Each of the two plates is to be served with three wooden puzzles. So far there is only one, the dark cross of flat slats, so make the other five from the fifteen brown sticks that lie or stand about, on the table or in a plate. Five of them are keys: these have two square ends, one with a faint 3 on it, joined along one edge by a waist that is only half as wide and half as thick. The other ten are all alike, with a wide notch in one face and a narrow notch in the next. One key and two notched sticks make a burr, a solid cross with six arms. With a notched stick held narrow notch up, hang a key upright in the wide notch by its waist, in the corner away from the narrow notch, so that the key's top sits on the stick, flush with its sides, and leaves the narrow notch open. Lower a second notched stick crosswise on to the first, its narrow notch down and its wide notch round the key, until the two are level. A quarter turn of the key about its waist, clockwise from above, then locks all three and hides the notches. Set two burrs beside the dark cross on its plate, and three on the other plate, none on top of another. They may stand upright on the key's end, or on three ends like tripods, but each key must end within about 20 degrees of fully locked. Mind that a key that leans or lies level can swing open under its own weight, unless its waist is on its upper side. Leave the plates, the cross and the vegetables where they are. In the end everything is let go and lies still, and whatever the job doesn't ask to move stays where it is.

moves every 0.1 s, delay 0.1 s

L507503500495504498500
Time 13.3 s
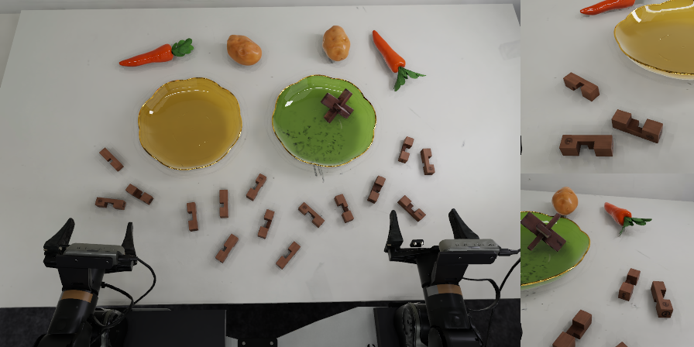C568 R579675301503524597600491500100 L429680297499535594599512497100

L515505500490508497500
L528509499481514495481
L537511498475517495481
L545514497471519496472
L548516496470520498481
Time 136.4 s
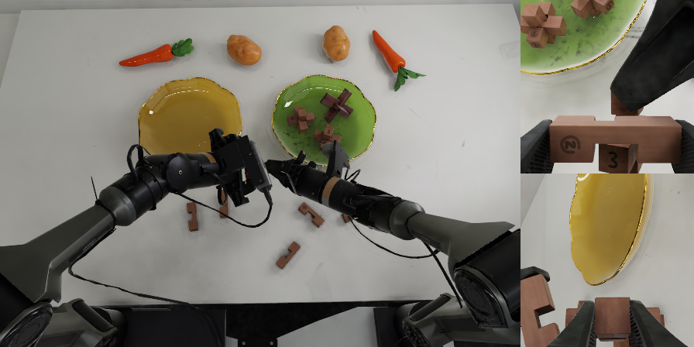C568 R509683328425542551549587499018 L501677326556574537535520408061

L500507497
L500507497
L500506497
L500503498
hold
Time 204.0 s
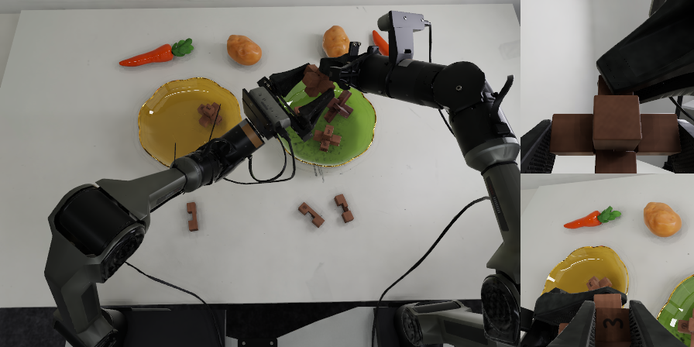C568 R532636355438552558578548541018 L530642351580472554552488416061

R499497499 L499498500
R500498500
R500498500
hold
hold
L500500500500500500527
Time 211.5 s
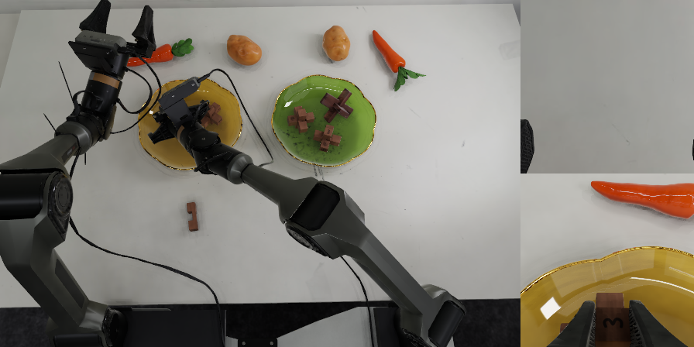C568 R449697371448548571580499560017 L441641393526471592594488470086

R501502500500501500525
R501502500500500500517
hold
hold
hold
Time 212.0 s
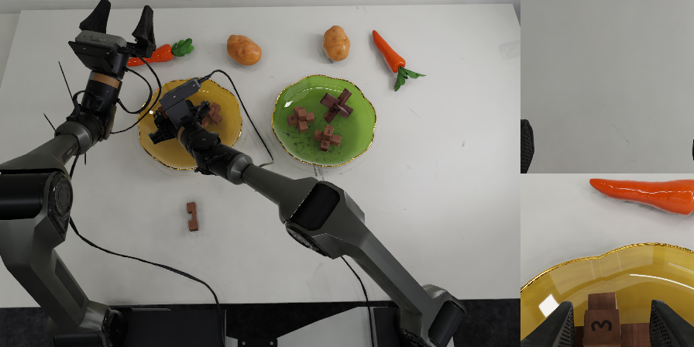C568 R449697370448548571581499559041 L441641393526471592594488470086

hold
R501496498
R503492496
R506483491
R507472488
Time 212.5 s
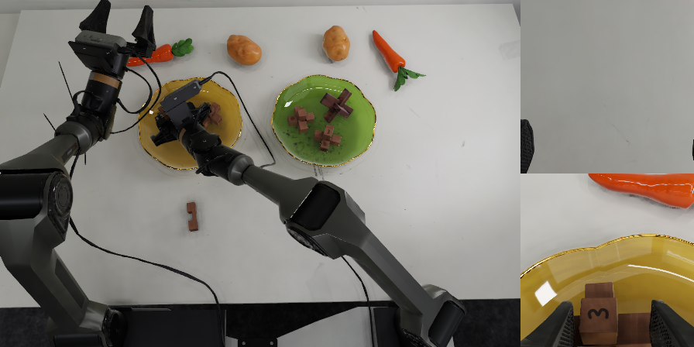C568 R451699369449550571581498559041 L441641393526471592594488470086

R511463485500500501500
R515461481499501501500
R534472473494502498500
R550484465489504496500
R562496461486505495500
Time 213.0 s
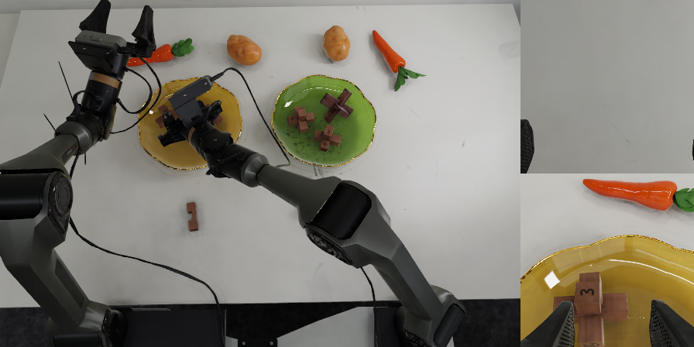C568 R459688362451553569581499558041 L441641393526471592594488470086

R567502461485506494500
R571505463486507494500
R573505464486507493500
R571506462486507493500
R570507460486507493500
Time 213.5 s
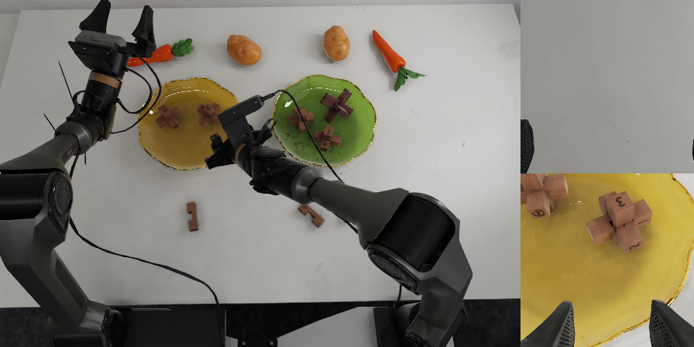C568 R491690344464573558586503550041 L441641393526471592594488470086

R570509459486506492500
R571510459486506491500
R569510456486505491500
R568511454485504492500
R568509455485504492500
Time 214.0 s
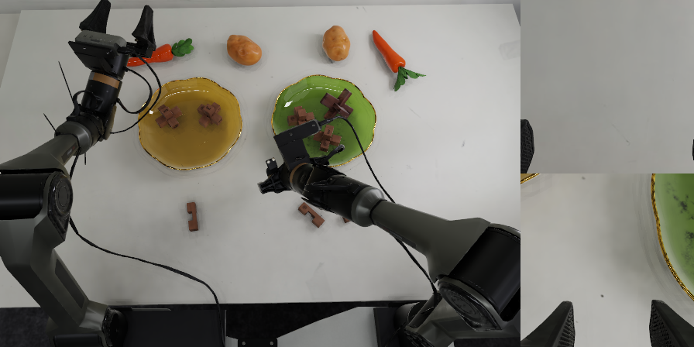C568 R518693329477585547590501543041 L441641393526471592594488470086

R570507457485505492500
R569506455485506493500
R568507453485506494500
R549517462487504496500
R531527472490502498500
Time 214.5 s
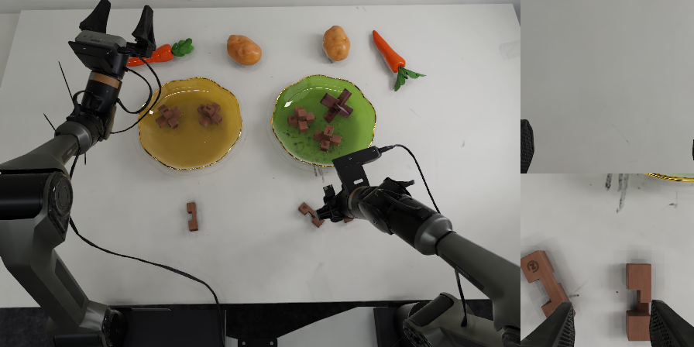C568 R547696311490595530594499535041 L441641393526471592594488470086

R514521485495501500500
R504510495
R499503501
R498501502
R498501501
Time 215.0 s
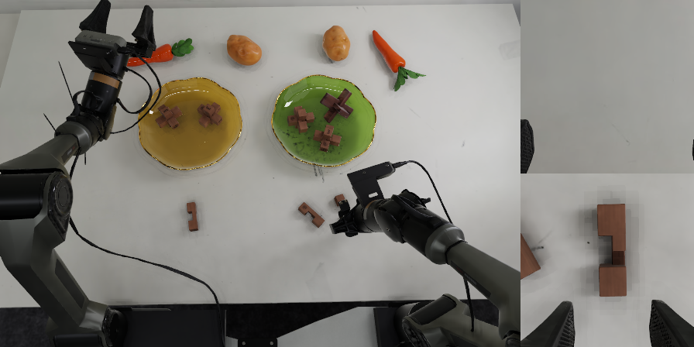C568 R553702306492597524594500533041 L441641393526471592594488470086

R498501500
hold
hold
hold
hold
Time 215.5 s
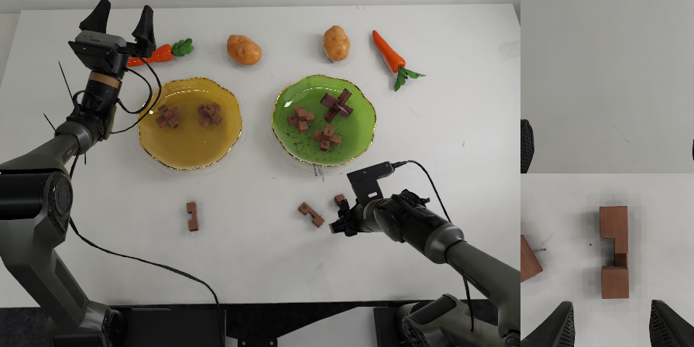C568 R553702306491597524594500533041 L441641393526471592594488470086

hold
R500508502500499501493
R500516504500499501493
R499521505
R499522505
R499519505
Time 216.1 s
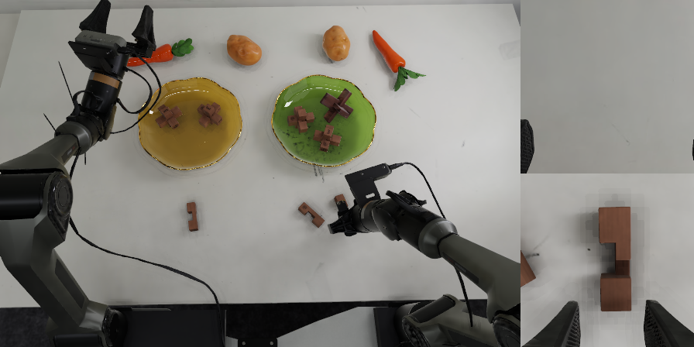C568 R552707307490597523594501534035 L441641393526471592594488470086

R499517504
R500512503
R500508502
R501504501
R501502501
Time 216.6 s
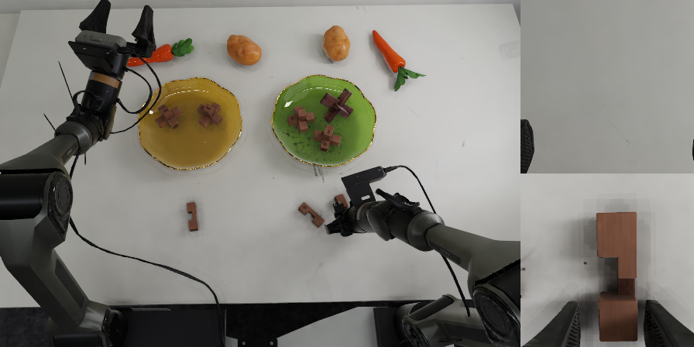C568 R552713308490597524594502534035 L441641393526471592594488470086

R501501500500500500474
R501501500500500500474
R501500500500500500487
R501500499500500500492
R501500499500500500492
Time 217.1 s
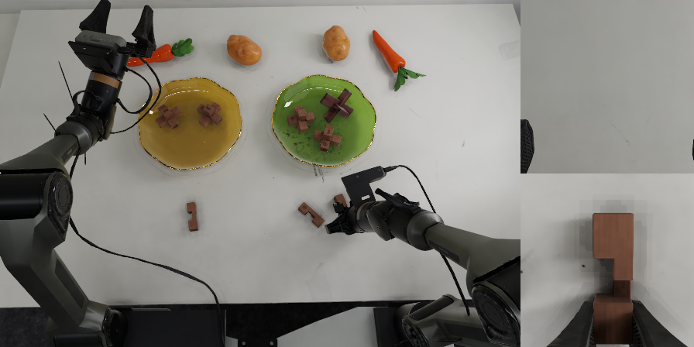C568 R552713309490596524594502534017 L441641393526471592594488470086

R501500499500500500492
R501489501
R502478502500502500490
R513471516499512500490
R523467532500523501490
R533475543501531501490
R538483547501535501490
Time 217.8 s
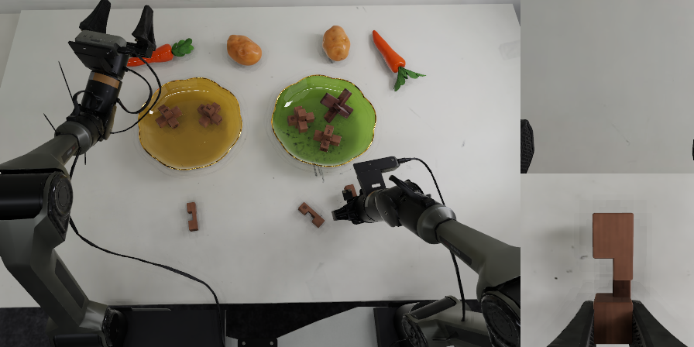C568 R559705316494597525599503514017 L441641393526471592594488470086

R542491548500536500490
R543494547499536499490
R544498546500535499490
R544501546500535498490
R534512534500527498490
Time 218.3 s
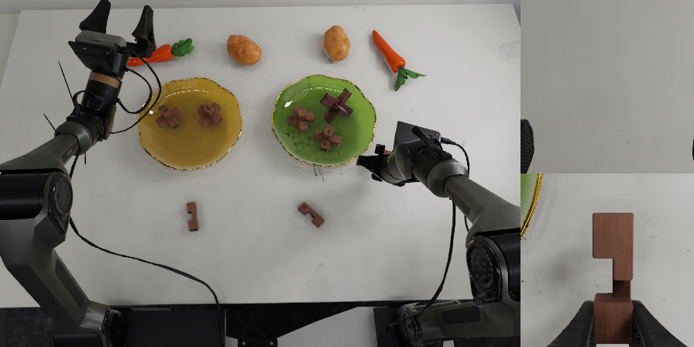C568 R574704333506597524595502469017 L441641393526471592594488470086

R523522523500518498490
R511521511501509499490
R504515509502503499490
R501507508
R501505505
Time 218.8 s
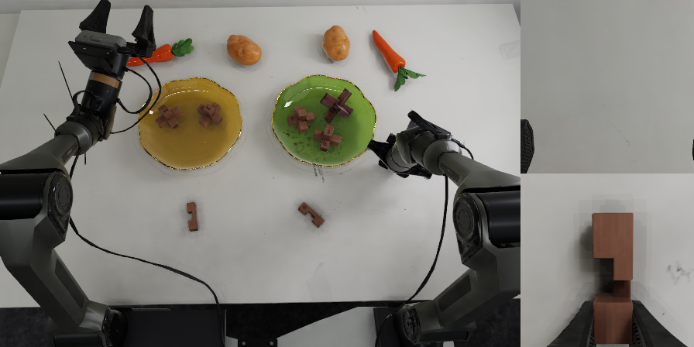C568 R581712340512597521586500450017 L441641393526471592594488470086

R501502503
R501501502
R500500501500500500514
R501500501500500500514
R501500501500500500511
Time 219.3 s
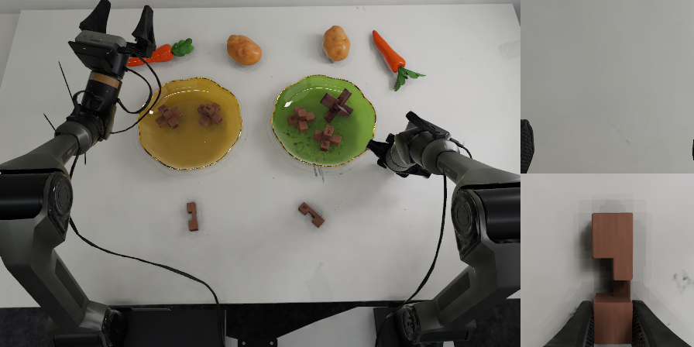C568 R581713341512597522587500450024 L441641393526471592594488470086

hold
hold
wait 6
R498491502 L504508500495498505500
R497482502501500500500 L508516500490495510500
R489468503503499501500 L516533494482492520500
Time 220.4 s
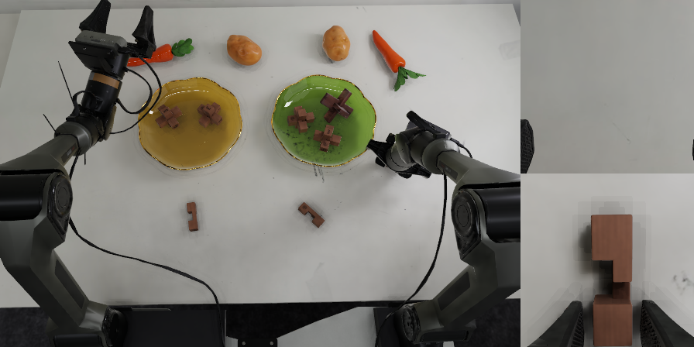C568 R581712341512597522586501450031 L442642392525475593595491472086

R481457503505498503500 L521548488475490527500
R458451507510493510505 L523558478471492532500
R438450509515489515505 L522562470469495533500
R423461510519487519507 L521562460469501532500
R416471512522486521505 L520561453469505531500
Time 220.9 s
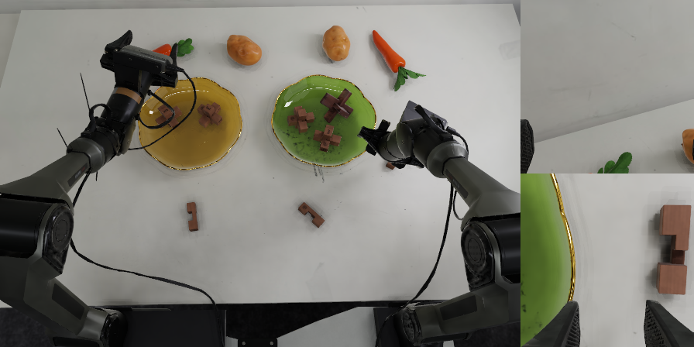C568 R565696344496593536589520458037 L452663382520520596594523476086

R421482510526489519507 L514559447468508530500
R428487508528493517505 L508558444468510529500
R454490503530500511500 L503555440467513527500
R477490501521504504500 L501537458477510517500
R493491498521509498500 L501534455477512516500
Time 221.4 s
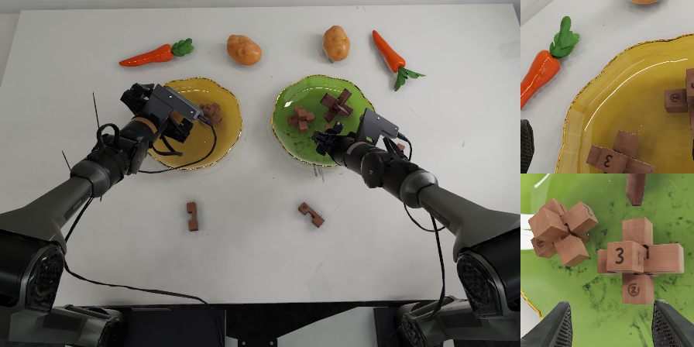C568 R540693346474575561585547477043 L456682362516561578578540452086

R516494490519515488500 L503532445474517515500
R536499481519520480500 L507535430469523516500
R558502472514522472500 L511532420468526513500
R569501467510522468500 L512527416468528511500
R576506472505521466500 L514520414469531506500
